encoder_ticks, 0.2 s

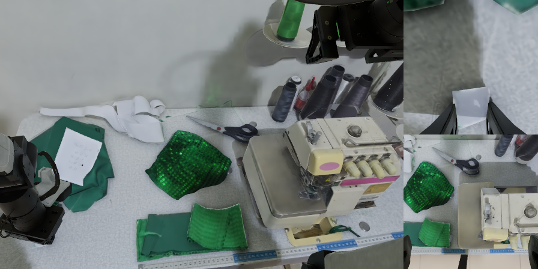R joints -13 76 99 -83 -6 -12, 274 -265 423, 50 0 -87, 0 -100 0, 98. L joints 7 109 34 -14 0 27, 229 249 13, 1 0 -100, -34 -94 0, 26. Camera -81 28 656, 66 -18 -73, -15 -98 10
1901,2910,3171,1098,1974,1917,98,2131,3291,2438,1883,2048,2356,26

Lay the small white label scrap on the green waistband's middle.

1901,2910,3171,1098,1974,1917,98,2130,3280,2435,1871,2047,2355,19
